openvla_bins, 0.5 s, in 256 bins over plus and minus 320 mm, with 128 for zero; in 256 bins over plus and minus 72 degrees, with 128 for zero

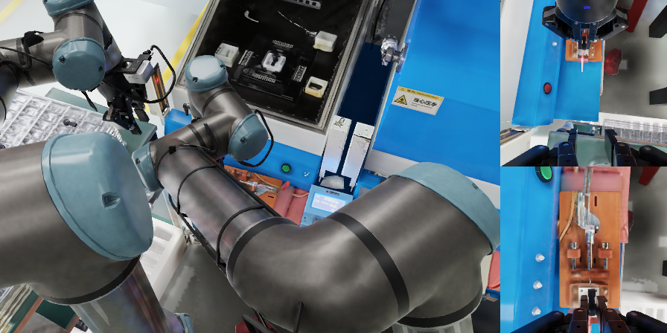R -75 4 1041, 1 54 84, -31 80 -52, 13. L -241 -93 974, 19 60 78, -29 79 -53, 34. Camera 937, 0 -54 -84

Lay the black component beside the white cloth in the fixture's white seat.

128 128 128 128 128 128 1 128 128 128 128 128 128 98
